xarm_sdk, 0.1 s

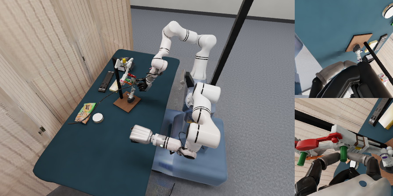R 431 -15 220, 98 11 -18, -12 -40 -91, 12, tips 14 97 113, 5 113 148, -8 77 94, -25 82 78, -43 76 77. L 296 374 228, 31 -62 -73, 91 -3 41, 0, tips 14 98 106, 43 104 136, 34 76 79, 51 74 70, 61 81 51. Camera 133 785 1053, 15 -63 -76, -97 -24 0
right.set_servo_cartesian([431.0, -14.8, 219.7, -101.1, -22.4, -79.2])
right.set_gripper_position(100)
right.move_thumb(14.2, 96.6, 113.2)
right.move_index(4.5, 113.1, 147.6)
right.move_middle(-8.0, 77.4, 93.8)
right.move_ring(-24.7, 81.6, 77.5)
right.move_little(-43.2, 75.6, 77.1)
left.set_servo_cartesian([296.2, 373.5, 227.6, 150.3, 33.3, 70.4])
left.set_gripper_position(0)
left.move_thumb(13.9, 98.1, 105.6)
left.move_index(42.6, 103.5, 135.6)
left.move_middle(34.2, 75.6, 78.7)
left.move_ring(51.0, 74.4, 69.8)
left.move_little(60.8, 80.5, 51.3)

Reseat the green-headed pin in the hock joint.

right.set_servo_cartesian([430.6, -21.2, 227.9, -100.7, -22.4, -79.6])
right.set_gripper_position(21)
right.move_thumb(14.2, 96.5, 113.6)
right.move_index(4.5, 113.2, 147.7)
right.move_little(-43.2, 75.6, 77.0)
left.set_servo_cartesian([296.2, 373.5, 227.6, 150.2, 33.4, 70.4])
left.move_thumb(14.1, 98.0, 106.1)
left.move_index(42.6, 103.5, 135.5)
left.move_middle(34.2, 75.6, 78.6)
